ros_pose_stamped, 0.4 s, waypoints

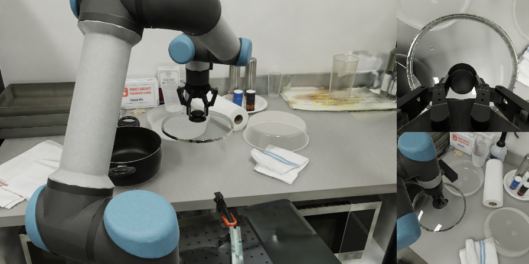R 669 -121 188, -1 0 -100, -13 -99 0, 42. Camera -483 -68 734, 88 -4 -47, -5 -100 0
pose: {position: {x: 0.6689, y: -0.1212, z: 0.1876}, orientation: {x: -0.998, y: 0.068, z: 0.003, w: 0.001}}
gripper: {position: 0.0422}

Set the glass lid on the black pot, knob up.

pose: {position: {x: 0.6398, y: 0.0551, z: 0.1859}, orientation: {x: -0.984, y: 0.181, z: 0.003, w: 0.002}}
gripper: {position: 0.0034}
